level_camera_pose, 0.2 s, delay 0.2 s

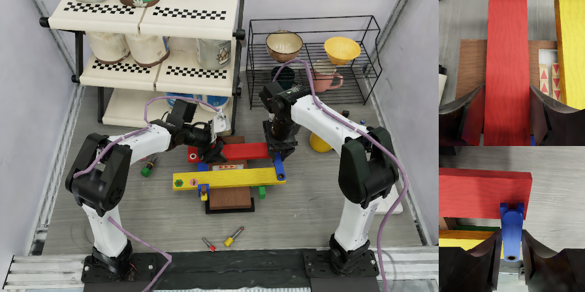R 166 850 494, -1 99 12, 99 0 11, 24. L 4 862 521, 86 50 6, 7 0 -100, 50. Camera 953, -1 85 53, 100 1 0
R541713373499599512599500511024 L501715380586550506507500400050

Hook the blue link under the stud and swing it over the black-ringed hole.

R541713373499599515600500507000 L500718379585553506508497400008
